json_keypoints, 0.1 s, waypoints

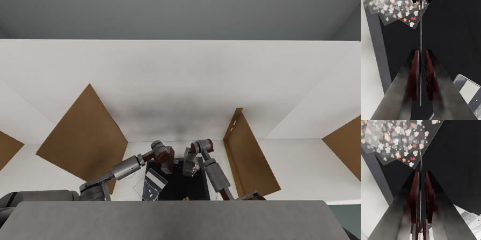R 382 -48 89, 1 14 -99, -100 8 0, 6. L 389 27 93, -2 -29 -96, -100 9 0, 6. Base. Camera 63 -3 970, 66 -1 -75, -1 -100 1
{"right": {"points": [381.0, -64.8, 208.3, 395.4, -49.2, 89.5, 369.4, -47.0, 89.5]}, "left": {"points": [392.2, 62.5, 208.2, 376.3, 28.6, 93.4, 402.6, 26.3, 93.5]}, "base": [0.0, 0.0, 0.000]}

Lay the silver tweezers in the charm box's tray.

{"right": {"points": [381.3, -65.5, 207.3, 392.7, -49.7, 88.5, 372.8, -48.0, 88.5]}, "left": {"points": [392.7, 62.4, 208.5, 379.8, 28.3, 93.7, 399.7, 26.6, 93.7]}, "base": [-0.4, 0.5, 0.000]}
